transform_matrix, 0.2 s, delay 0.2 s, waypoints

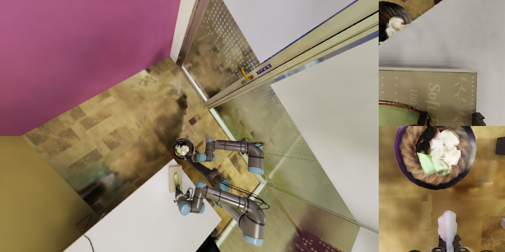R 388 394 662, -5 28 -96, -100 1 5, 9. L 286 653 803, 0 0 -100, -79 61 0, 53. Camera 806 511 1909, -12 -28 -95, -60 -75 29
right matrix: -0.024 -0.998 -0.049 0.388 -0.959 0.009 0.285 0.394 -0.284 0.054 -0.957 0.662; gripper: 0.009
left matrix: -0.609 -0.793 -0.003 0.286 -0.793 0.609 0.002 0.653 0.001 0.004 -1.000 0.803; gripper: 0.053

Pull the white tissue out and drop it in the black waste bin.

right matrix: -0.142 -0.990 -0.003 0.389 -0.989 0.142 0.039 0.344 -0.038 0.009 -0.999 0.499; gripper: 0.000
left matrix: -0.094 -0.996 -0.004 0.270 -0.996 0.094 0.000 0.603 0.000 0.004 -1.000 0.803; gripper: 0.013
